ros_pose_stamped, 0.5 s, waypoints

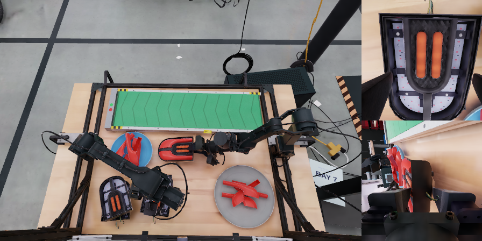R -6 -44 59, 1 87 -49, -1 -49 -87, 41. L -219 101 135, -10 4 -99, 15 99 3, 79. Camera -299 3 1034, 41 1 -91, 1 -100 0
right_pose: {position: {x: -0.0056, y: -0.0436, z: 0.0591}, orientation: {x: -0.862, y: 0.007, z: 0.001, w: 0.507}}
right_gripper: {position: 0.0409}
left_pose: {position: {x: -0.2188, y: 0.1011, z: 0.1346}, orientation: {x: -0.075, y: -0.996, z: -0.017, w: 0.054}}
left_gripper: {position: 0.0790}

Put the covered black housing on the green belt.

right_pose: {position: {x: -0.0058, y: -0.0442, z: 0.0996}, orientation: {x: -0.843, y: 0.007, z: 0.001, w: 0.538}}
right_gripper: {position: 0.0000}
left_pose: {position: {x: -0.2187, y: 0.1011, z: 0.1345}, orientation: {x: -0.075, y: -0.996, z: -0.017, w: 0.054}}
left_gripper: {position: 0.0798}
